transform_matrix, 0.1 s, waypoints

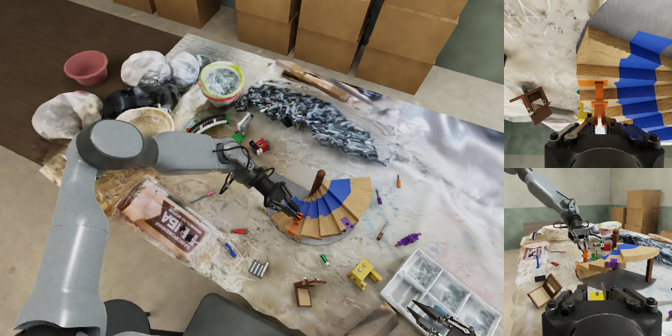R 390 -345 168, 39 89 -25, 92 -40 1, 23. L 516 -13 104, -10 -86 -50, 99 -11 0, 15. Camera 135 -39 949, 47 23 -85, 44 -90 0
right matrix: 0.093 0.917 0.387 0.390 0.227 -0.398 0.889 -0.345 0.969 0.005 -0.246 0.168; gripper: 0.023
left matrix: 0.055 0.994 -0.096 0.516 0.494 -0.110 -0.862 -0.013 -0.868 0.000 -0.497 0.104; gripper: 0.015

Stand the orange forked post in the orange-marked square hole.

right matrix: 0.093 0.918 0.386 0.390 0.227 -0.397 0.889 -0.345 0.969 0.005 -0.245 0.168; gripper: 0.025
left matrix: 0.062 0.994 -0.091 0.517 0.495 -0.110 -0.862 -0.013 -0.867 0.009 -0.499 0.097; gripper: 0.000
